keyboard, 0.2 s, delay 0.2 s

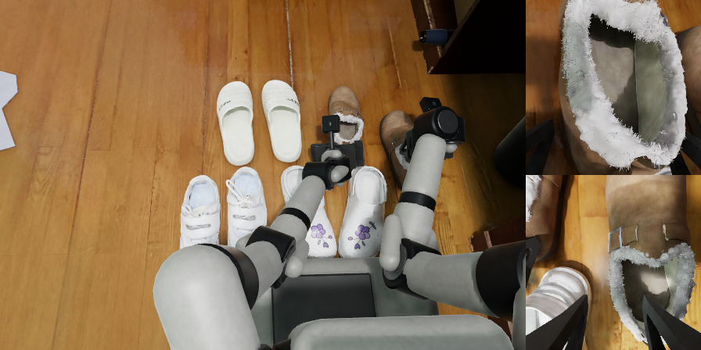R 387 868 427, -17 95 24, 99 17 2, 45. L 231 946 469, 39 68 62, 90 -41 -12, 89. Camera 988, 1 92 38, 100 -1 0

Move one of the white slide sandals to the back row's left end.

L> a3 r15 s2
